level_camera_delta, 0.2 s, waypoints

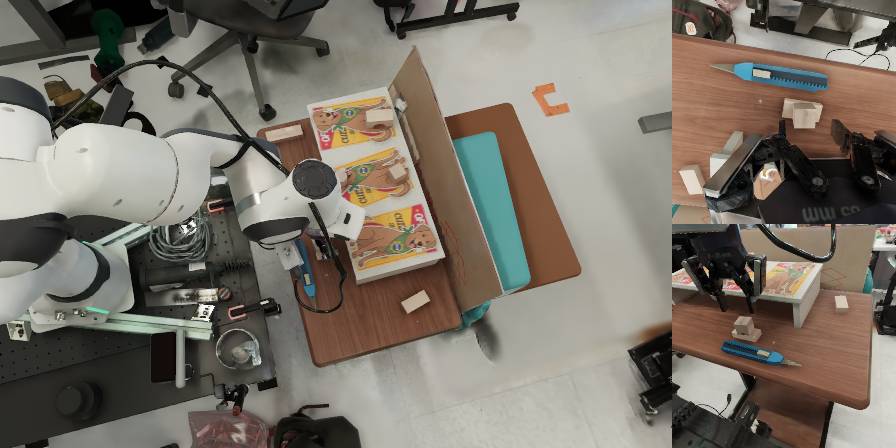R -26 1082 313, 0 100 1, -42 -1 91, 58. Camera 1159, 1 95 30, 100 -1 0

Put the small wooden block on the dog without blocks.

R502525501500502500499
